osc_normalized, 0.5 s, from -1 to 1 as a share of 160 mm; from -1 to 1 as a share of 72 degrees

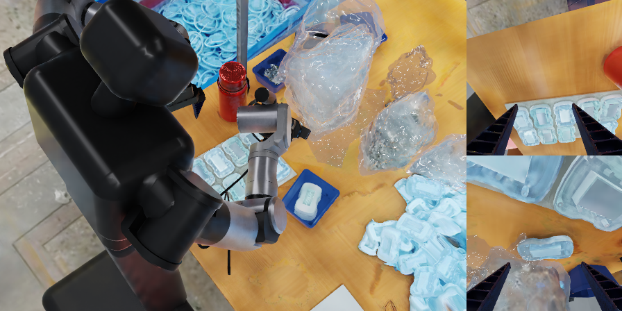R 466 8 47, 42 17 -89, -37 93 1, 103. L 225 162 101, -2 -10 -99, 98 -20 0, 79. Camera -148 -560 1464, 27 36 -89, 80 -60 0

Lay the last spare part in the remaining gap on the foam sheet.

[0.020, 0.015, -0.015, 0.002, 0.000, 0.000, -1.00, 0.000, 0.000, 0.000, 0.000, 0.000, 0.000, -0.54]
